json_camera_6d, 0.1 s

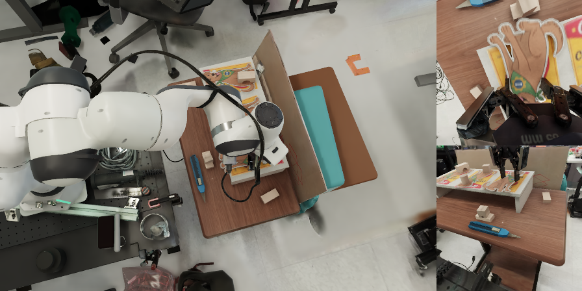R 106 35 1106, -4 31 95, 3 -95 31, 61. Camera 1159, 1 -30 -95
{"arm": {"position": [0.106, 0.035, 1.106], "rotation": [-0.999, -0.038, -0.033, 0.026, -0.949, 0.315], "gripper": 0.061}}

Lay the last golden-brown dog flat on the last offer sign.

{"arm": {"position": [0.129, 0.036, 1.108], "rotation": [-0.999, -0.036, -0.005, 0.033, -0.952, 0.304], "gripper": 0.048}}
